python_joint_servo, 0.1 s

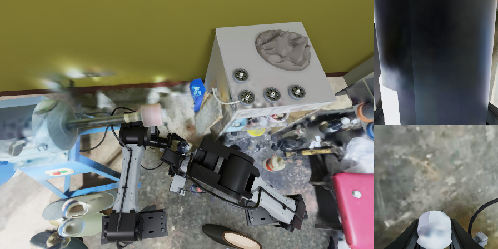R joints 58 147 66 -2 -12 -105, 164 90 153, -11 21 -97, 29 94 17, 27. L joints -5 188 107 -44 75 -55, 298 55 110, -23 -95 -22, 97 -23 -2, 67. Camera 121 80 1006, 31 -6 -95, -10 -99 3
right.servo_j([1.017, 2.562, 1.143, -0.030, -0.210, -1.832])
right.gripper.move(0.027)
left.servo_j([-0.083, 3.286, 1.876, -0.776, 1.301, -0.954])
left.gripper.move(0.067)

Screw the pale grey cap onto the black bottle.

right.servo_j([0.935, 2.481, 1.175, -0.132, -0.207, -1.892])
right.gripper.move(0.000)
left.gripper.move(0.027)
